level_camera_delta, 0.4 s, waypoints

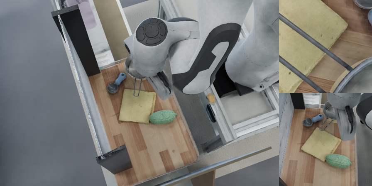R 25 898 337, 0 100 1, -54 -1 84, 5. Camera 980, 0 95 30, 100 0 0

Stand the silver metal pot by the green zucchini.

R510495451499461500495
